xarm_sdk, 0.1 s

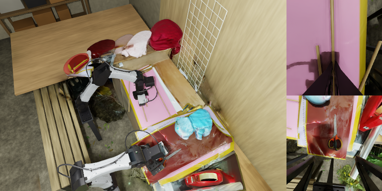R 272 -293 187, 41 5 -91, 11 -99 0, 98. L 402 152 31, -4 -20 -98, -98 19 0, 7. Camera 107 -501 1195, 24 50 -83, 90 -43 0
right.set_servo_cartesian([271.8, -292.6, 187.1, -179.7, -24.2, 6.1])
right.set_gripper_position(847)
left.set_servo_cartesian([402.4, 151.9, 30.8, -179.9, -12.0, -100.8])
left.set_gripper_position(57)

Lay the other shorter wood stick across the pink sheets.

right.set_servo_cartesian([271.9, -292.6, 187.1, -179.7, -24.2, 6.1])
right.set_gripper_position(850)
left.set_servo_cartesian([401.9, 151.7, 36.2, -179.7, -11.8, -100.9])
left.set_gripper_position(0)
